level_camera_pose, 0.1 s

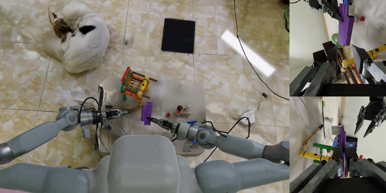R 24 1128 310, -90 18 39, -23 -97 -9, 5. L -66 1091 331, 91 34 24, -37 92 10, 25. Camera 1285, 0 94 35, 100 0 0
R506782327410518539477403491005 L484773333591534524463592510025

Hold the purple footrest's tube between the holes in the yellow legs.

R508793340413516547481402497000 L484773333591534524462592511026
